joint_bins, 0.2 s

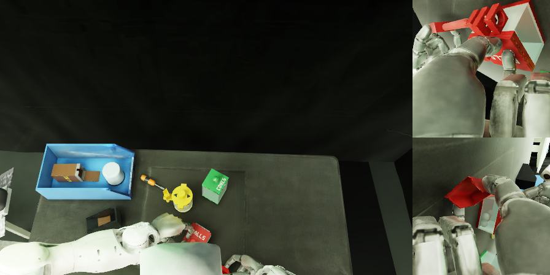R joints 61 -75 -20 125 -56 -23 -25, 217 -114 39, -21 79 -58, -61 36 71, 37, tips -54 -72 197, -52 -118 197, -28 -80 96, -7 -84 89, 10 -90 78. L joints 70 -47 -15 107 -95 -12 -13, 324 17 63, -17 -46 -87, 94 -33 0, 7, tips -39 86 189, -38 100 189, -26 77 97, -6 78 93, 13 85 83. Camera 68 -38 1311, 47 0 -88, 1 -100 1

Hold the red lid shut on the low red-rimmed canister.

128 128 128 128 128 128 128 63 128 128 128 128 128 128 128 128 128 128 128 128 128 128 128 128 128 128 127 128 128 129 22 128 128 128 128 128 128 128 128 128 128 128 128 128 128 128
